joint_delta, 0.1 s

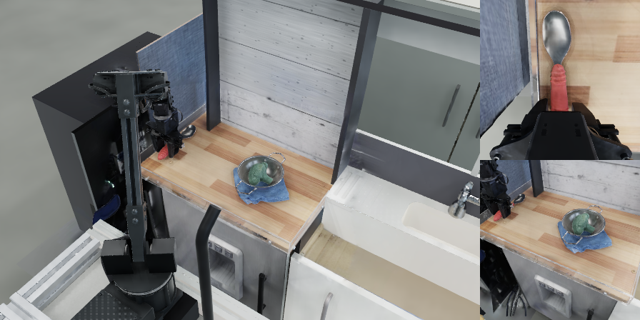R joints 37 29 7 1 53 33, 298 224 17, 0 1 -100, 2 -100 -1, 30. Camera -265 -367 708, 61 42 -67, 57 -82 0

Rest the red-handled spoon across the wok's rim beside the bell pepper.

R500500500500500500470
